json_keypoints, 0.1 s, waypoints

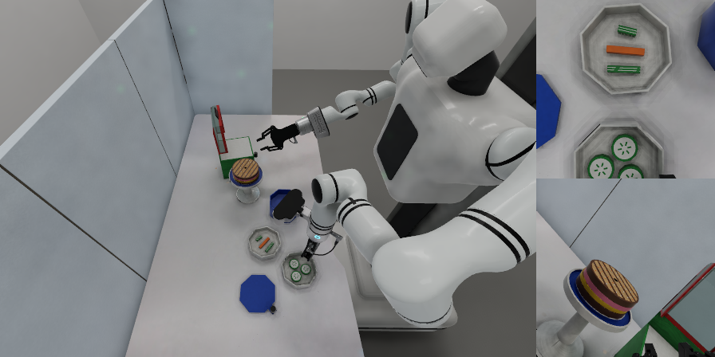R 402 -202 153, 92 30 -27, 40 -64 66, 28. L 252 152 45, 0 0 -100, -58 -81 0, 0. Camera 375 431 730, 0 -64 -77, -100 -1 0
{"right": {"points": [291.8, -237.5, 185.3, 392.1, -186.5, 137.3, 411.3, -217.2, 168.9]}, "left": {"points": [252.6, 152.2, 164.6, 246.3, 144.0, 44.6, 257.9, 160.3, 44.5]}}

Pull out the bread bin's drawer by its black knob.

{"right": {"points": [293.5, -247.9, 181.2, 392.7, -200.4, 127.7, 411.6, -237.3, 151.2]}, "left": {"points": [251.2, 152.8, 164.7, 246.3, 144.4, 44.7, 257.8, 160.8, 44.7]}}
